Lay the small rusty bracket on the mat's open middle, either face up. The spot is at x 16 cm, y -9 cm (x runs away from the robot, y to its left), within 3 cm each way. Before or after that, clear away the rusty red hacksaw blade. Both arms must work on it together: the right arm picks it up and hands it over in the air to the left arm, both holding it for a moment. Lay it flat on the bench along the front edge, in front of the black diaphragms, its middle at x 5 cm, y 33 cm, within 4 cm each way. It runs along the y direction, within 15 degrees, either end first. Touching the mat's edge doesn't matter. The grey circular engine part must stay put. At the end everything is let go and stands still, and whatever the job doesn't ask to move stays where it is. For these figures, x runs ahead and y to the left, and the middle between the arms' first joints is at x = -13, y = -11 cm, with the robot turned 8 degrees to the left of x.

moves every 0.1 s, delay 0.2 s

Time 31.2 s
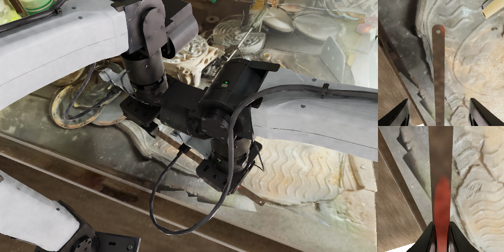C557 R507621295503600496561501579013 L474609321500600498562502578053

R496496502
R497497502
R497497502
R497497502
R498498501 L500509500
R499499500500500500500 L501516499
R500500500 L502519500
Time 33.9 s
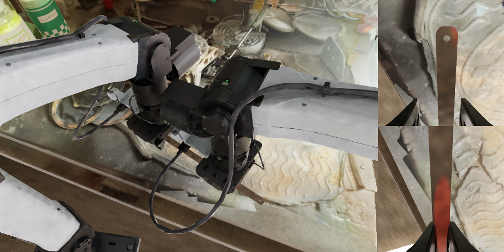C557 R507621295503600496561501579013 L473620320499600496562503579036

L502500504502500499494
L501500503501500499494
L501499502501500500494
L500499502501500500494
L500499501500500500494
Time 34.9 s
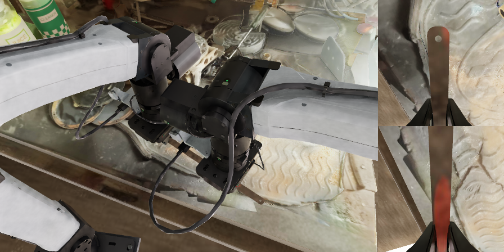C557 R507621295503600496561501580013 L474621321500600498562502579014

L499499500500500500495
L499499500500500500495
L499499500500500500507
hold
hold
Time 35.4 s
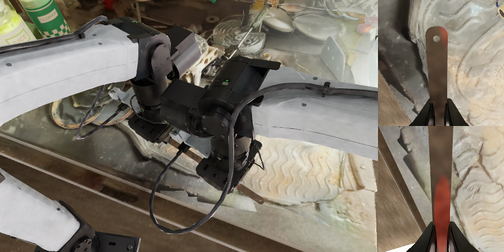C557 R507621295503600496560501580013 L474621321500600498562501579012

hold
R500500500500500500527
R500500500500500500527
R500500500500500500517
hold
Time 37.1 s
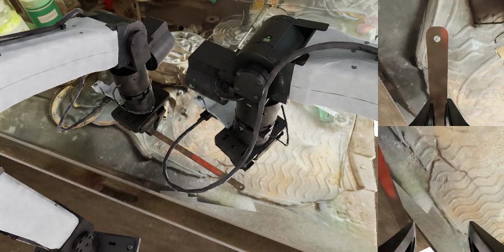C557 R515612304500600500575500567046 L463621327500600497558502581013

R500487506505503504500 L468502504501498500500
R498487501504501503500 L459502505502495500500
R498488500504501503500 L468502505502496500500
R498488500504500503500 L470502505502497500500
R498488500504500503500 L467503507503497500500
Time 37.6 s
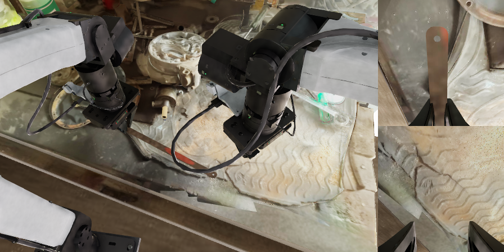C557 R518612308500600501580499560046 L448622329500600496551503586013

R498488500504500503500 L458504507503495500500
R498488500504500503500 L468503506503496500500
R498488500504500503500 L470502507503498500500
R498488500504500503500 L467502508503497500500
R498489500503500503500 L458503508503495500500
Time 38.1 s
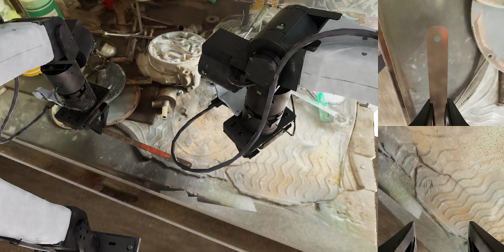C557 R518612308500600502580499560046 L435623329501600495544504590013

R499493500 L468504507502496500500
L470506509502497501500
L467508510502497501500
L457508512502494501500
L465505513503496501500
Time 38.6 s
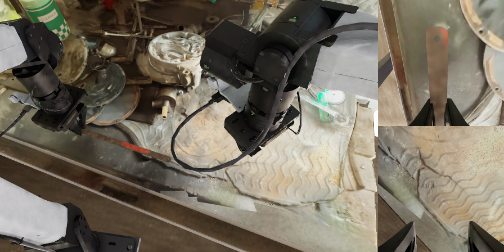C557 R518609308497600505580500560046 L422624329502600496537503593013

L468511515503498501500
L470516514504499502500
L468520514503498501500
L474516513503498502500
L481516513503500502500
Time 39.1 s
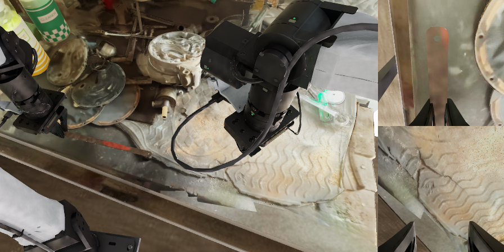C557 R518609308497600505580500560046 L409629330503600495529504596013

L486516513504501502500
L486517511503501502500
L487517508
L490517505
L493513504
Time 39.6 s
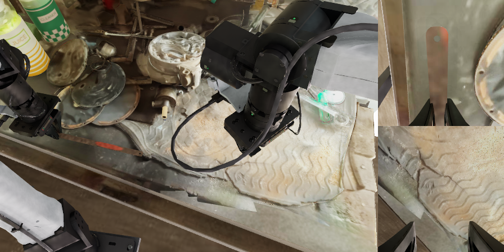C557 R518609308497600505580500560046 L403634333502600497528502596013

L495513503
L495513503
L496515502
L496516502
L496513502
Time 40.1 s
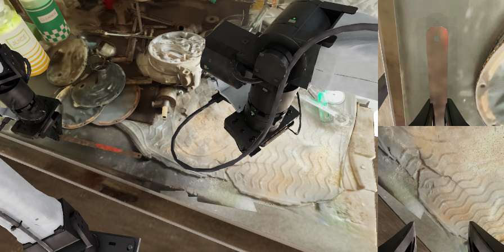C557 R518609308497600505580500560046 L402637333502600498529501596013

L496510502
L496507502
L496506502
L497506501
L497506501
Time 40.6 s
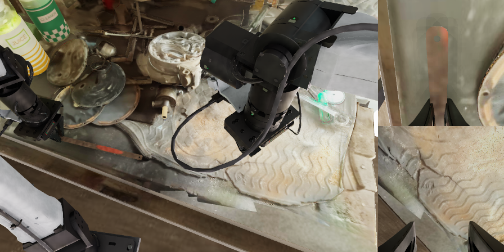C557 R518609308497600505580500560046 L402639333502600498529501596013

L497506501
L497506501
L497506501
L497506500
L497504500
L498502500
L498501500
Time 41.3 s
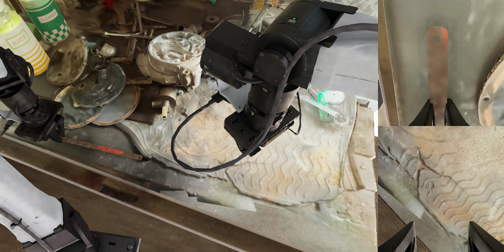C557 R518609308497600505580500560046 L401640334502600498529501596013

L498501500
L498501500
L498501500
L498501500
L498501500
L498501500
L498501500
L498501500
R503502508501502500500 L498501500500499500514
R507505516502504501500 L499501500500499501514
R512509528503507501500 L499501501501500500509
R516512538503510502500 L501501505
R511508531503507502500 L501501505
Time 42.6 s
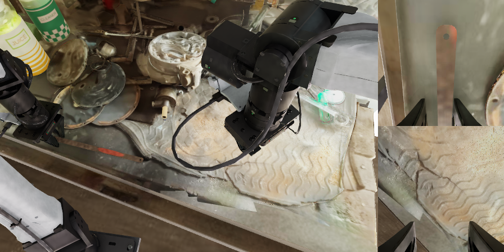C557 R519610310497600505581500559046 L401640332503600496528503596025

R510512531503507502500 L501492505
R510518533503507501500 L501483505
R508519529502506501500 L501480505
R510522532502507501500 L503466504503500502506
R512522534503507501500 L506454501503500503506
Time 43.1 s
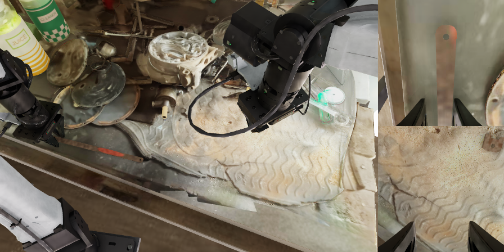C557 R524612322494599510587500549046 L401640332503600496528503596026

R509521531503506501500 L507450499503501503500
R509521531503506501500 L510451496502500504509
R507520528502505501500 L513458492501500504509
R507519526502505501500 L515463490500500503505
R506518523502504501500 L512466491501499503500
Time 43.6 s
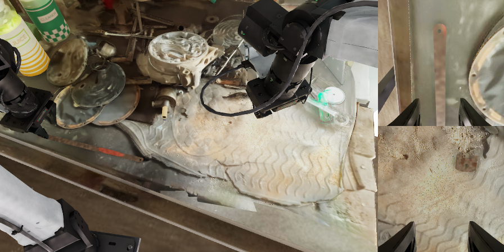C557 R530618333494599513592500539046 L401628333498600500529501596038

R503513517501503501500 L509472495501499503500
R502512514501502500500 L508476496501499502505
R502513512501502500500 L507479497501499502505
R502512513 L507479498
R503511513501502500500 L506478499503499502500
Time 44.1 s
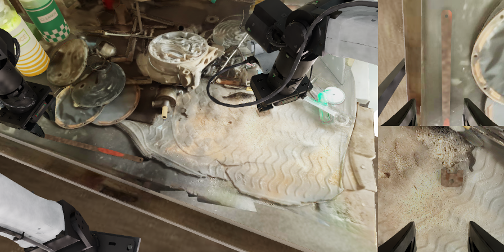C557 R532622339494599515594501535046 L403622331496600499529503596042

R503512512500503500500 L507478500503500502500
R503513512 L506479500503500502500
R502511512501502500500 L506479500503500502500
R501508510 L506482500503499502500
R499505509 L505483500503499502500
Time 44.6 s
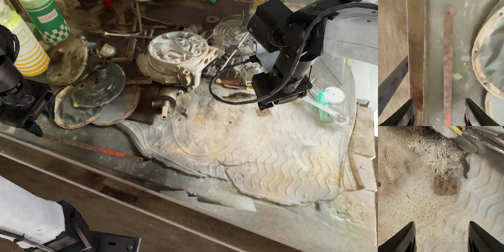C557 R534624342494599515595501533046 L404619330494600498529503596045

R499505506 L505485501503500501500
R500506505 L505485501503500501500
R500506505 L504485501503500501500
R500506505 L504486501503500501500
R500506504 L504485501503500501500
R500506504 L504485501503500501500
R500506504 L504485501503500501500
R500506504 L504485502503500501500
R500506504 L504485502503500501500
R500505504 L504488502503500501500
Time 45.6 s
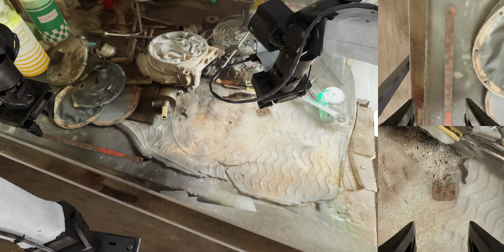C557 R534625344493598517595501532047 L404618329494600498528504596045

R501504503 L504491500
R500501503 L504492500
R499498503 L503492500
R499498502 L503492500
R499498502 L504492500
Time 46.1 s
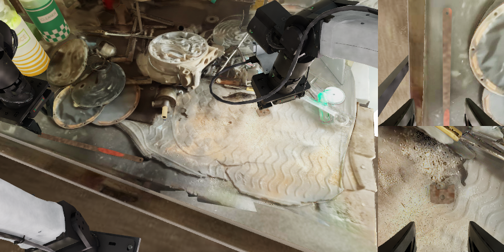C557 R534627344494599516595500532047 L404616330493600499528503596045

R499498502 L504492500
R499498502 L503492500
R499498502 L503492500
R499498502 L503492500
R499498502 L503492500
R499498501 L503492500
L503493500
L502495501
L501498501
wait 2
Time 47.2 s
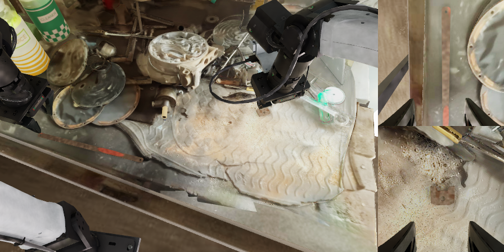C557 R534626344494598516595500532047 L405615330493600501528501596045

R499509504
R499519507500499500500
R499519507
R499521506499498500500
R499520504
R499519503499497500500
R499519501499497500500
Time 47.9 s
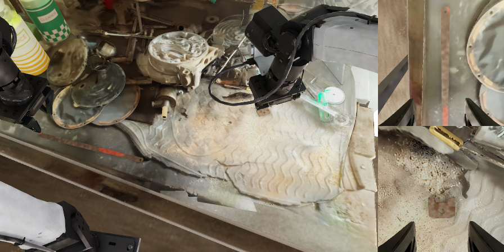C557 R533631347494598517595501531047 L405614330493600501528501596045

R500518499499497500500
R501518497499497500500
R501515496498497500500
R501515496498497500500
R501515496498497500500
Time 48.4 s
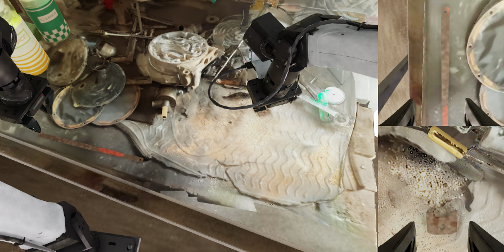C557 R533635349493598518595501531047 L405614330493600501528501596045

R501517495498498500500
R501516495498498500500
R500513495498498500500
R500510495498498500500
R501508495498498500500
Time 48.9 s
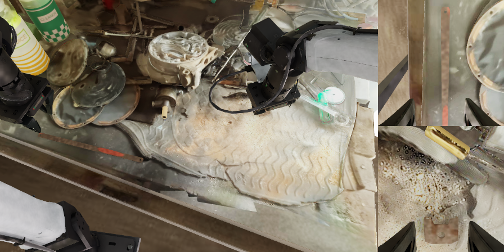C557 R533638349493598518595501532047 L405614330493600501528501596045

R501508494497498499500
R501508493497498499500
R501508493497498499500
R501507494497498499500
R501507494497498499500
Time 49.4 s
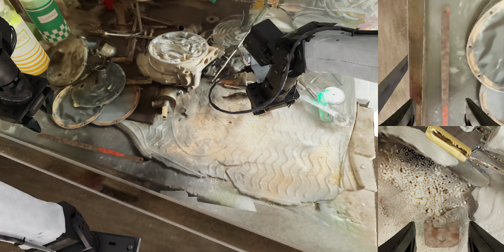C557 R533639349493598518595501532047 L405614330493600501528501596045

R501507494498498499500
R501505495498498500500
R501505495498498500500
R501505494498498500500
R501505494498498500500
R501505494498498500500
R501505494498498500500
R501505494498498500500
R501504495498498500500
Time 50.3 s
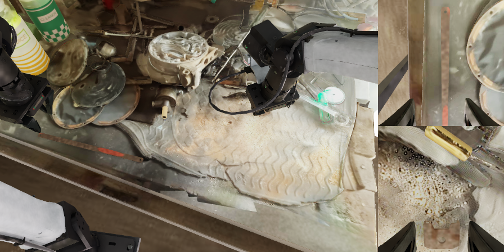C557 R533640349493598518595501532047 L405614330493600501528501596045

R500503496
R501503496
R501503496
R501503496
R501503496
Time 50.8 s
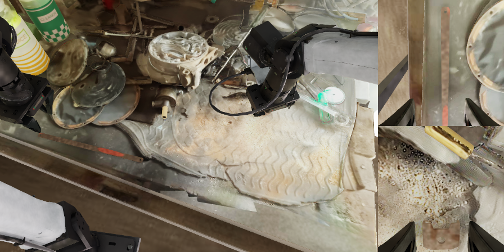C557 R533640349493598518594500533047 L405614330493600501528501596045

R501503496
R501503496
R501503496
R501502496
R500502497
R500502498
R501502498
R501502498
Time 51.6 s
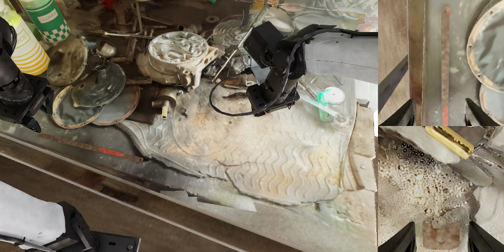C557 R533640349493598518594501533047 L405614330493600501528501596045

R500502497
R500502497
R500502498
R501502498
R501502498
R501502498
R500502497499500499495
R500502497499500499495
R501502498499500499494
R502502498499500499494
R502502498499500499494
R502502498499500499494
R502502498499500499494
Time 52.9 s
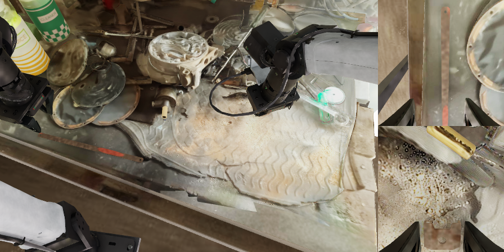C557 R533640349492598518594501533038 L405614330493600501528501596045

R502502498499500499494
R501502498499500499494
R501502498499500499494
R501502498499500499494
R502502498499500499495
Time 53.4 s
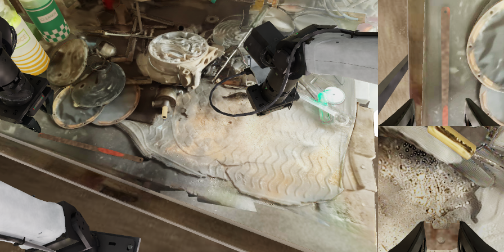C557 R533640349492598518594501534030 L405614330493600501528501596045

R502502498499500499495
R501493497499500499507
R501484496
R500467485
R498451475
R495454465
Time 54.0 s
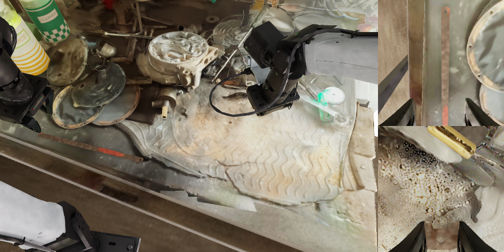C557 R533640348493598517594501534030 L405614330493600501528501596045

R489462460504501502500
R488476459504502502500
R490484474504503502500
R490493489506504503500
R492496498507505504500
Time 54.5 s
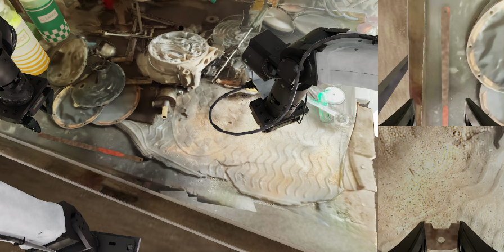C557 R533634330496599510593500537030 L405614330493600501528501596045

R492496501508504504500
R489492502509503505500
R488488505510503505500
R489485508509503505500
R490487509508503504500
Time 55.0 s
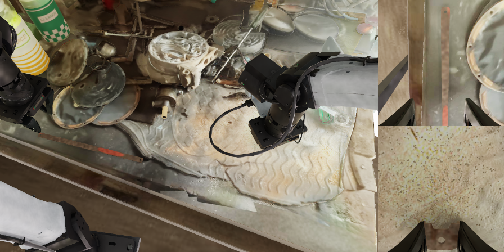C557 R532640324497600509593500535030 L405614330493600501528501596045

R491490509507502504500
R492493508506502503500
R492496507505502503500
R493499507505502503500
R493499506505502502500
